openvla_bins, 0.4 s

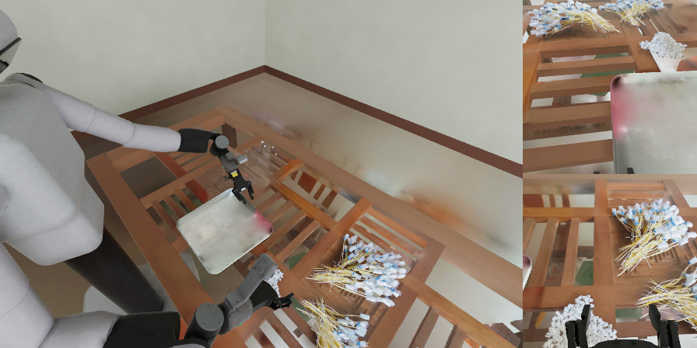R 51 316 673, 64 4 77, 64 52 -57, 70. L -58 107 1030, 47 88 3, -79 43 -44, 33. Camera 821, 0 -72 -70

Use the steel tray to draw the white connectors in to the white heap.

128 128 128 128 128 128 255 128 134 133 128 128 128 116
